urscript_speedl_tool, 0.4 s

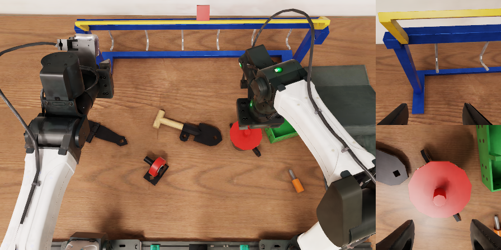R 167 746 272, -1 100 2, 100 1 6, 49. L -198 608 361, 3 51 86, 100 -1 -4, 46. Camera 898, 0 94 34, 100 0 0

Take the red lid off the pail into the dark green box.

speedl(in_tool([-0.001, 0.000, 0.003, -0.01, -0.02, -0.01]), a=5) # right
rq_move(121) # right
speedl(in_tool([0.000, 0.000, 0.000, 0.00, 0.00, 0.00]), a=5) # left
rq_move(133) # left
